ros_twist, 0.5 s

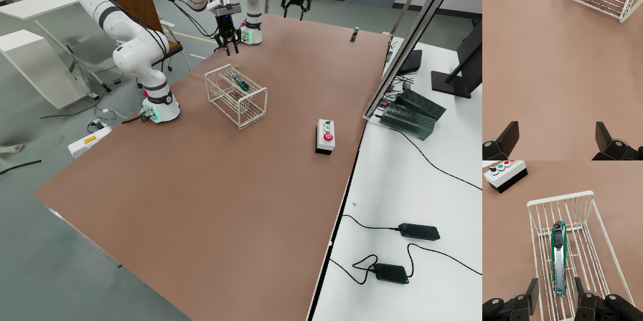R 260 -215 275, 47 -30 -83, -54 -84 0, 45. L 430 140 341, 1 -19 -98, -100 -1 -1, 88. Camera 814 -1087 757, -30 51 -80, 87 50 -1

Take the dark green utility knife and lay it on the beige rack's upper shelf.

right_twist: {linear: {x: 0.000, y: 0.001, z: 0.003}, angular: {x: 0.00, y: 0.00, z: 0.00}}
right_gripper: {position: 0.045}
left_twist: {linear: {x: 0.000, y: 0.000, z: 0.000}, angular: {x: 0.00, y: 0.00, z: 0.00}}
left_gripper: {position: 0.088}
